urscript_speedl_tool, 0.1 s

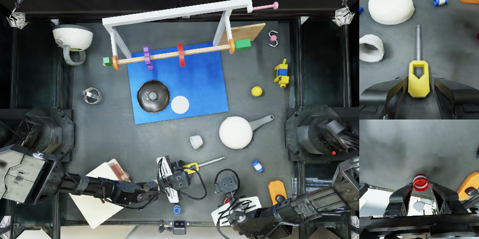R 169 846 -244, 0 100 -2, 95 1 32, 42. L 23 857 -126, 73 65 22, 30 -2 -95, 33. Camera 870, -1 100 6, 100 1 0

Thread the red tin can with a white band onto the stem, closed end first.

speedl(in_tool([0.000, 0.000, 0.000, 0.00, 0.00, 0.00]), a=5) # right
rq_move(134) # right
speedl(in_tool([0.001, 0.004, 0.000, 0.00, 0.00, 0.00]), a=5) # left
rq_move(174) # left
